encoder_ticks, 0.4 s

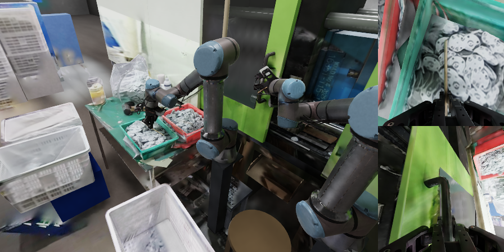R joints 151 -92 124 -191 -94 3, 193 275 399, 52 78 -34, -83 56 0, 19. L joints 193 -87 130 -144 -89 -2, -235 725 91, -5 20 -98, -96 -26 0, 9. Camera -730 -274 823, 52 65 -56, 78 -63 0
3768,999,3455,-121,973,2078,19,4244,1057,3525,409,1033,2027,9

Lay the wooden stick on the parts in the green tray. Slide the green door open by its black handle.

3791,1056,3398,-120,960,2082,0,4245,1068,3535,389,1032,2031,26
